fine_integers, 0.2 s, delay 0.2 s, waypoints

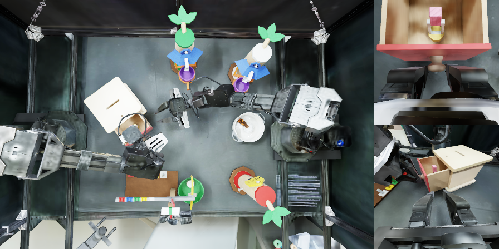R 74 82 69, -26 90 -34, 96 28 0, 24. L -14 136 57, 39 31 -86, 62 -79 -1, 22. Camera 2 -3 852, 6 -3 -100, 0 -100 3
7416,8206,6870,-12098,-16116,-8463,2358,-1390,13609,5720,-27178,-9348,-7319,2240

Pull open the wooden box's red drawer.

7510,8119,6623,-12199,-16039,-8508,2366,-3547,12013,5705,-27255,-9304,-7299,1196
